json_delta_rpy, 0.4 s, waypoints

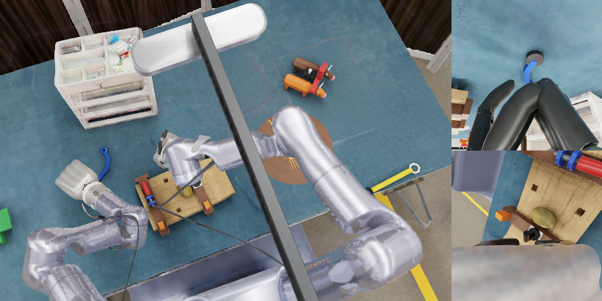R 360 21 109, -51 -20 -84, 73 41 -55, 21, tips -12 98 110, -31 113 140, -31 74 86, -43 74 67, -58 71 57. L 453 257 38, 29 -42 -86, 84 54 3, 29, tips 20 95 118, 44 116 141, 34 77 77, 47 83 63, 62 81 51. Camera -24 59 1262, 33 -12 -94, -35 -94 0

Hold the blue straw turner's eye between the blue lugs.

{"right": {"position": {"x": -0.1, "y": 0.2, "z": 0.0}, "rotation": {"roll": 0.0, "pitch": 0.0, "yaw": -0.1}, "grip": 0.28, "thumb": {"thumb_x": 0.1, "thumb_y": 0.1, "thumb_z": -0.4}, "index": {"index_x": 0.1, "index_y": -0.5, "index_z": -0.2}, "middle": {"middle_x": 0.1, "middle_y": 0.0, "middle_z": -0.2}}, "left": {"position": {"x": 12.0, "y": -18.9, "z": -31.6}, "rotation": {"roll": -0.4, "pitch": 0.9, "yaw": 1.7}, "grip": 0.37, "index": {"index_x": -0.1, "index_y": -0.7, "index_z": -0.2}}}
